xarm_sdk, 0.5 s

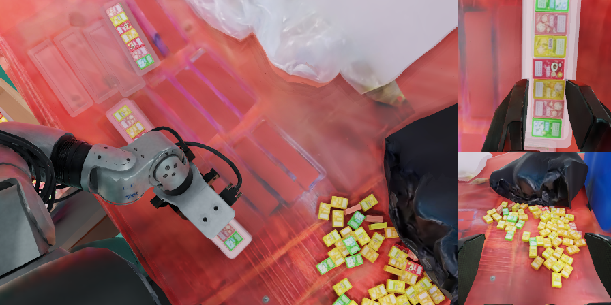R 166 -139 171, 93 18 -32, 19 -98 2, 82. L 174 104 51, 11 -39 -92, -97 -25 -1, 29. Camera 165 7 933, 10 17 -98, 87 -50 0
right.set_servo_cartesian([165.5, -139.3, 171.5, 177.1, -71.4, 13.8])
right.set_gripper_position(850)
left.set_servo_cartesian([173.6, 104.1, 51.5, -179.3, -23.7, -75.6])
left.set_gripper_position(298)

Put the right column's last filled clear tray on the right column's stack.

right.set_servo_cartesian([165.5, -139.4, 171.4, 177.2, -71.4, 13.7])
left.set_servo_cartesian([169.0, 102.4, 46.7, -180.5, -24.0, -75.2])
left.set_gripper_position(417)
